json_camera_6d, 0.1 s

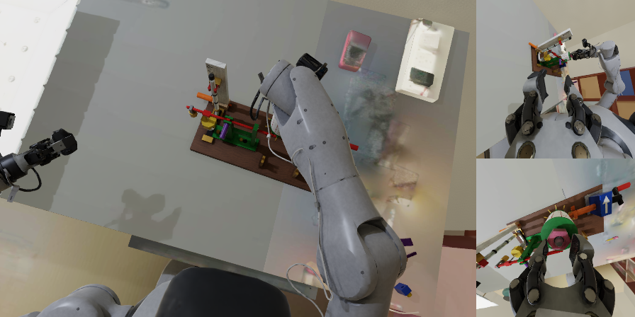R 133 -123 843, 13 1 99, 78 61 -11, 42. L -395 -43 754, 80 -48 35, 44 7 -90, 32. Camera 1031, 0 -21 -98
{"right": {"position": [0.133, -0.123, 0.843], "rotation": [0.608, -0.790, -0.076, 0.782, 0.613, -0.110], "gripper": 0.042}, "left": {"position": [-0.395, -0.043, 0.754], "rotation": [-0.408, -0.872, -0.272, 0.439, 0.074, -0.895], "gripper": 0.032}}

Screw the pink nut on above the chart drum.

{"right": {"position": [0.136, -0.125, 0.844], "rotation": [0.611, -0.784, -0.108, 0.772, 0.621, -0.137], "gripper": 0.057}, "left": {"position": [-0.396, -0.043, 0.754], "rotation": [-0.408, -0.872, -0.272, 0.439, 0.074, -0.895], "gripper": 0.032}}
